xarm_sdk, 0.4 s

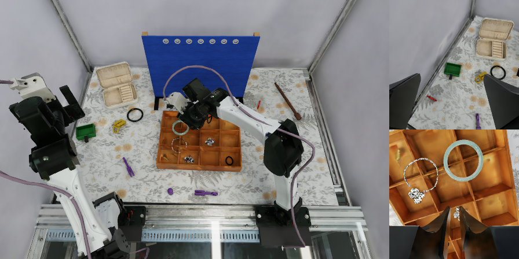R 323 36 139, 20 46 -86, 94 -35 3, 13. L 235 433 382, 84 46 -29, 47 -88 0, 92. Camera -176 25 981, 50 0 -87, 0 -100 0
right.set_servo_cartesian([322.8, 36.2, 138.8, 177.9, -30.1, 70.5])
right.set_gripper_position(122)
left.set_servo_cartesian([234.5, 432.6, 381.9, -179.1, -73.2, 27.5])
left.set_gripper_position(850)

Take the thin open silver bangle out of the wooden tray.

right.set_servo_cartesian([309.5, 53.8, 121.4, 179.9, -29.8, 72.7])
right.set_gripper_position(113)
left.set_servo_cartesian([234.5, 432.6, 382.1, -179.1, -73.2, 27.5])
